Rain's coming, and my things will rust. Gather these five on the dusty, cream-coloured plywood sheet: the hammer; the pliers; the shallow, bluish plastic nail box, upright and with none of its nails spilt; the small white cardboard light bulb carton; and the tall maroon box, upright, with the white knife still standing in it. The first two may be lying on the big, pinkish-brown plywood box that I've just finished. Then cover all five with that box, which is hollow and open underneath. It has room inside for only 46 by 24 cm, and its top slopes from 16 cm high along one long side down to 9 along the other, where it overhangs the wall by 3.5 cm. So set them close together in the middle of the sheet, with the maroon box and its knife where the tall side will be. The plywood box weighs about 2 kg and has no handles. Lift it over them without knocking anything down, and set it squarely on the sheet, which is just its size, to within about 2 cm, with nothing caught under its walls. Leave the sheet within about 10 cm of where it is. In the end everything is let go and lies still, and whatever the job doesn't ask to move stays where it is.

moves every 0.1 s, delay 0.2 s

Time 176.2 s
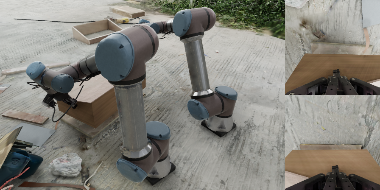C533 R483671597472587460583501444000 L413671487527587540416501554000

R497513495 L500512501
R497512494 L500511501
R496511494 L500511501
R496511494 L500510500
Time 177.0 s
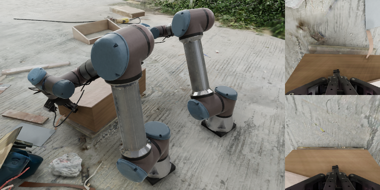C533 R483677597472587460583501444000 L413677486528587540416501555000

R496506494 L500505501
R496506494 L500505501
R496505494 L500504501
R496505494 L500504501
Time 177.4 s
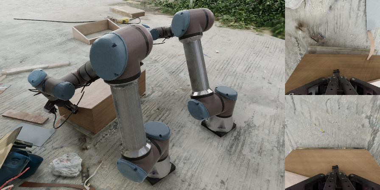C533 R482678596472587460583501444000 L413679486528587540416501555000

R496504494 L500504501
R496504494 L500503501
R496504494 L500502501
R496504494 L500502501
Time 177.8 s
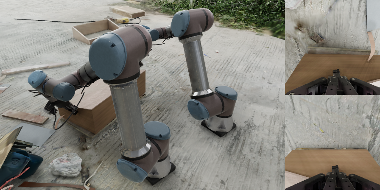C533 R482680596472587460583501444000 L412680486527587540416501555000

R497504494 L501503501
R497504495 L501503501
R497504495 L501503502
R497504495 L501503502
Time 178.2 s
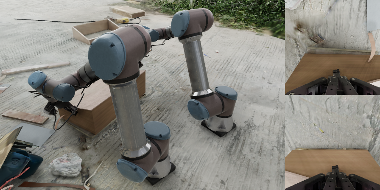C533 R482680596472587460583501444000 L412681486527587540416501555000

R497504495 L501503502
R497503495 L501502502
R497502495 L501501502
R497502495
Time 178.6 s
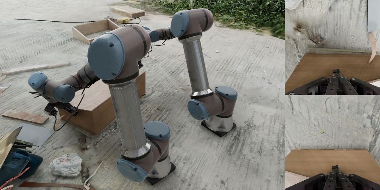C533 R482681596472587460583501444000 L412682486527587540416501555000

R497501495 L500500502
R497501495
R497500495
R497500495
R497500495
R497500495
R497500495
R497500495
R497500495
R497500495
R502499503499499500540 L496498494501500499540
R507498510499499500540 L491496486501500499540
R514486520499499500540 L484485477501500499540
